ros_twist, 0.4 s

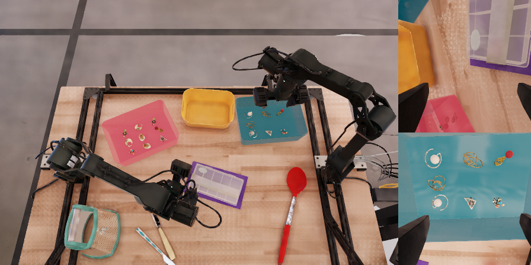R 218 -255 158, 1 1 -100, 8 -100 -1, 80. L -27 64 103, 64 -33 -69, -66 23 -72, 80. Camera -294 14 1052, 41 0 -91, 0 -100 0

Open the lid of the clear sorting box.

right_twist: {linear: {x: -0.005, y: 0.008, z: -0.007}, angular: {x: -0.01, y: -0.01, z: -0.01}}
right_gripper: {position: 0.046}
left_twist: {linear: {x: 0.005, y: 0.000, z: -0.017}, angular: {x: 0.00, y: -0.02, z: 0.00}}
left_gripper: {position: 0.080}
